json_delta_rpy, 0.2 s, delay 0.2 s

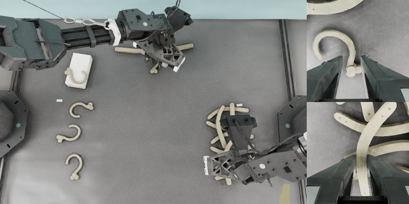R -97 -211 36, 12 6 -99, 9 -99 -4, 10. L 209 -15 22, -1 2 -100, -53 -85 -1, 20. Camera -154 -12 818, 28 1 -96, 2 -100 0

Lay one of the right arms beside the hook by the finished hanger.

{"right": {"position": {"x": 28.0, "y": 13.4, "z": 4.3}, "rotation": {"roll": -2.1, "pitch": 0.3, "yaw": 8.8}, "grip": 0.00}, "left": {"position": {"x": -17.6, "y": 31.8, "z": 7.0}, "rotation": {"roll": -0.1, "pitch": 0.1, "yaw": 13.3}, "grip": 0.42}}
